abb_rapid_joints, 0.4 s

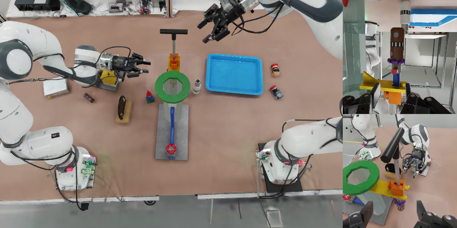R joints 9 -12 17 -117 54 110 -92, 409 -117 453, -16 71 -68, 98 21 -1, 70. L joints 14 23 -32 -132 -89 102 -28, 410 128 238, -19 -98 1, 98 -19 -3, 41. Camera -194 11 1120, 37 1 -93, -3 -100 -2
T_ROB_R: MoveAbsJ [8.9,-11.8,16.7,-116.7,53.8,109.5,-92.3], vmax, fine, tool0;
T_ROB_R: g_MoveTo 69.7;
T_ROB_L: MoveAbsJ [13.9,22.8,-31.7,-131.7,-88.8,102.5,-28.5], vmax, fine, tool0;
T_ROB_L: g_MoveTo 40.6;

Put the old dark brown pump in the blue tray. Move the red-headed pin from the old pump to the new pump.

T_ROB_R: MoveAbsJ [8.9,-0.1,16.4,-113.5,55.4,107.4,-103.6], vmax, fine, tool0;
T_ROB_R: g_MoveTo 70.4;
T_ROB_L: MoveAbsJ [11.9,20.1,-34.6,-135.7,-98.4,106.8,-23.6], vmax, fine, tool0;
T_ROB_L: g_MoveTo 40.1;
